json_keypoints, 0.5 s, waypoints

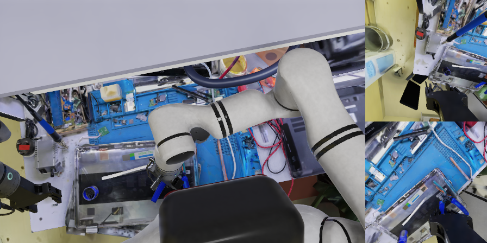R 125 71 74, -23 14 -96, -70 -71 7, 17. L 134 344 156, -38 -6 -92, 18 -98 -1, 53. Camera 147 22 850, 15 -3 -99, -19 -98 0
{"right": {"points": [152.3, 54.6, 189.4, 138.2, 84.2, 72.5, 111.9, 57.7, 74.9]}, "left": {"points": [178.9, 351.4, 266.9, 140.3, 308.0, 155.7, 126.9, 379.7, 156.3]}}

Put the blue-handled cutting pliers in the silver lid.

{"right": {"points": [139.9, 86.3, 159.3, 132.5, 106.9, 40.9, 117.2, 94.0, 41.3]}, "left": {"points": [178.8, 351.3, 267.1, 140.4, 307.6, 155.8, 126.8, 380.2, 156.5]}}
